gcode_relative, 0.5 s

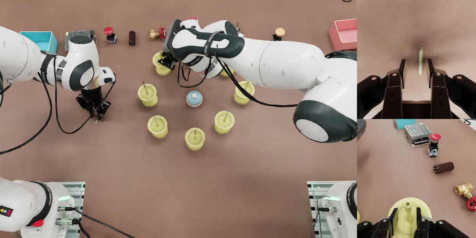R 550 123 91, 19 68 -71, 96 -27 0, 31. L 337 398 14, -40 12 -91, -30 -95 0, 31. Camera -36 21 1051, 32 4 -95, 0 -100 -4

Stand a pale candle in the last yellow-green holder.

T1 G91 G1 X0.4 Y-0.4 Z-0.1 A0.0 B0.0 C0.0 S31.5
T2 G91 G1 X0.2 Y0.5 Z-1.4 A0.0 B0.0 C0.0 S31.8
